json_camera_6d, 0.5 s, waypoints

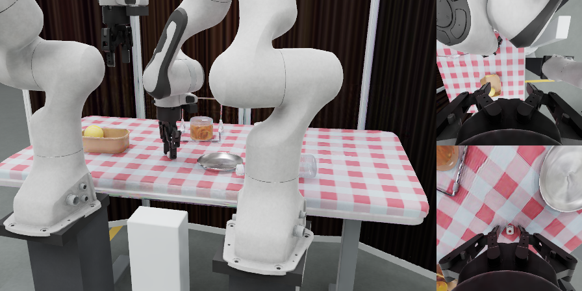R -154 19 1421, -1 94 33, 45 30 -84, 45. L -285 -238 1278, -1 95 30, -25 29 -92, 85. Camera 518, 0 -94 -34
{"right": {"position": [-0.154, 0.019, 1.421], "rotation": [0.895, -0.143, 0.423, 0.446, 0.301, -0.843], "gripper": 0.045}, "left": {"position": [-0.285, -0.238, 1.278], "rotation": [0.967, 0.089, -0.239, -0.255, 0.288, -0.923], "gripper": 0.085}}

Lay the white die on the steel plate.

{"right": {"position": [-0.154, 0.017, 1.420], "rotation": [0.898, -0.139, 0.417, 0.440, 0.302, -0.846], "gripper": 0.000}, "left": {"position": [-0.285, -0.238, 1.278], "rotation": [0.967, 0.089, -0.239, -0.255, 0.288, -0.923], "gripper": 0.085}}
